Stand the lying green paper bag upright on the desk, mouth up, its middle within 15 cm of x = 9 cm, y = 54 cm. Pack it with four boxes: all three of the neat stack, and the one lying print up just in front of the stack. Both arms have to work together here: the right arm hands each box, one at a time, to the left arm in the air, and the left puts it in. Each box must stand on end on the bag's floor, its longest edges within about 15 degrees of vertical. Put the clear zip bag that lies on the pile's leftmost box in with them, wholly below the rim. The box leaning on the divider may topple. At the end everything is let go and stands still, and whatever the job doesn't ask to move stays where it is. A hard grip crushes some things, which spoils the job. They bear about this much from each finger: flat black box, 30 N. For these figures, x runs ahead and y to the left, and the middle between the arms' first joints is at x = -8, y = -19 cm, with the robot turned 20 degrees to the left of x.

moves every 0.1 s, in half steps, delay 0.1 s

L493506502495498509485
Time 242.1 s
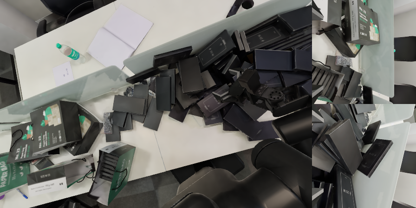C578 R539662286435559549559499580107e609629183 L389632168476560577596500529107e461638094

L487512502490498516485
L477528503481498532473
L465540502471494547481
L466550506464494552473
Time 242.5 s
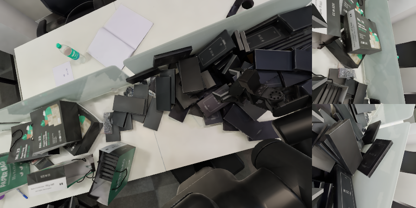C578 R539662286435559549559499580107e609629183 L383635168461561569592524532083e465637092

L465554511462494555482
L466564512463496553483
L468570513464498552491
L468580511467496543493
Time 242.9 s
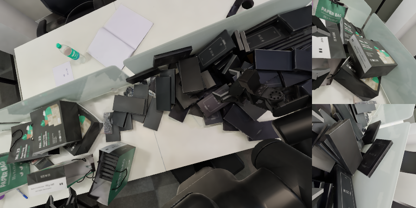C578 R539662286435559549559499580107e609629183 L372643169430551549568569525058e471629086

L472586512470498537500
L480568509479498525500
L492554506488500513500
L494520503495500509500
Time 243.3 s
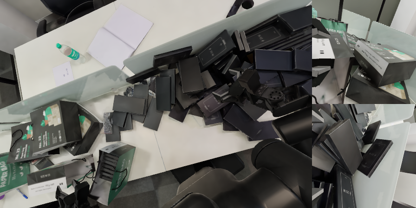C578 R539662286435559549559499580107e609629183 L366656170417539539547587513053e465626084

L500510503
hold
hold
hold
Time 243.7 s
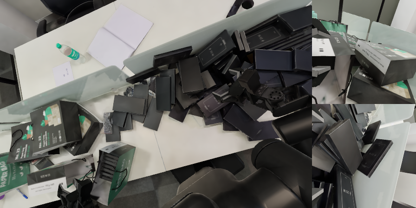C578 R539662286435559549559499580107e609629183 L366658170416538538545588511053e463627085

hold
L492504503
L483508506
L466516509501502499488
L454520514501502499488
L448520511500500500489
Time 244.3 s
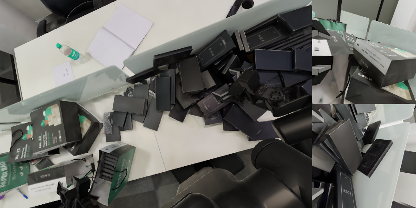C578 R539662286435559549559499580107e609629183 L361660172416539539546588511046e460628086

L454522517500500500495
L468516511
L479510508
L490506504500500500461
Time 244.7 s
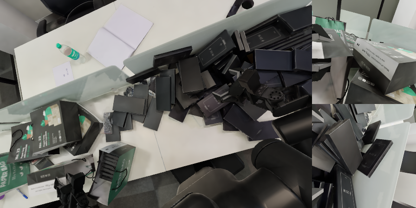C578 R539662286435559549559499580107e609629183 L353664174416539539546588511039e453631090

L496502502500500500461
L499500501500500500475
L501506499500500497483
L501506499500500497483
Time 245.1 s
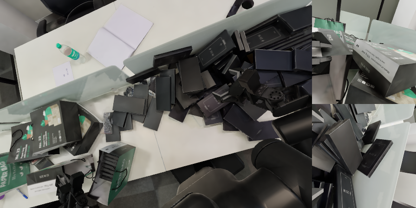C578 R539662286435559549559499580107e609630184 L352663175416538539545589511018e452631090

L501508499500500497483
L503508500
L503506500
L503506500
L501506499
R494500506497502497500 L493500496
R489498512493506496500 L483492492
R472490529490510493500 L461478482500500497490
R463488542486514489500e472586642 L446464473501500496490
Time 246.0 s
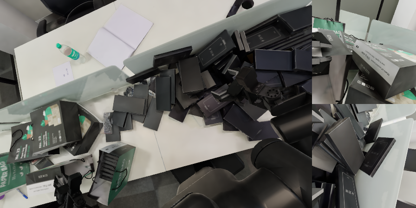C578 R538664287439564547563502578107e609634190 L349662174417539540546588511017e451630090

R450480549484516488500e456584693 L429452465500498494490
R452478553483518483500 L420446459498496496485
R457484545475522479500e537450718 L417444457501494496487
R460486533467528474500e562400725 L420446459501496493489
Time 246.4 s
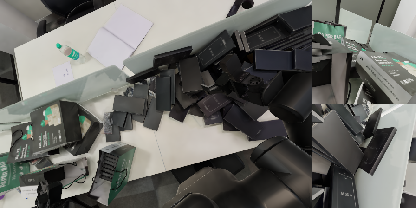C578 R530663293447572546570506571107e606644216 L336652169419542540550586512011e444627090

R469490515457534467500e562370725 L430450461503496486491
R483504500447542457500e549352718 L438456460505496480492
R498520487440548450500e527344706 L450470463509496470494
R509534479438548446500e503348682 L458482463512494462500
